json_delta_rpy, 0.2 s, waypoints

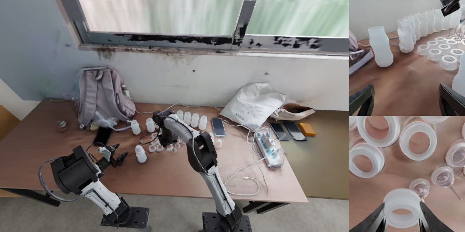R 349 58 60, -4 -4 -100, 46 -89 1, 38. L 302 325 73, 83 -54 -14, -55 -83 -9, 73. Camera -87 -3 799, 67 4 -74, 6 -100 0

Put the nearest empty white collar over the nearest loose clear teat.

{"right": {"position": {"x": 3.2, "y": -10.0, "z": 16.3}, "rotation": {"roll": 1.4, "pitch": -1.2, "yaw": -9.9}, "grip": 0.33}, "left": {"position": {"x": 34.3, "y": 6.5, "z": -8.7}, "rotation": {"roll": -4.5, "pitch": 2.3, "yaw": -1.8}, "grip": 0.76}}
